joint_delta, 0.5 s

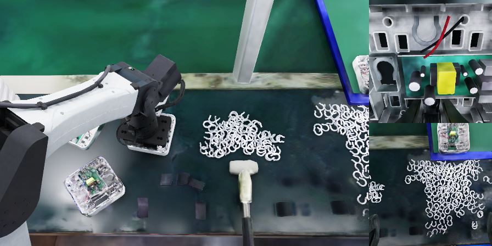R joints -12 77 99 -84 -5 -11, 275 -356 308, 47 -1 -88, -1 -100 1, 98. L joints -34 115 77 -53 0 -23, 301 110 16, 0 0 -100, -19 -98 0, 17. Camera 21 13 712, 43 2 -90, 1 -100 -2

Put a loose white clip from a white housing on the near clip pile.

L494474571402497495493
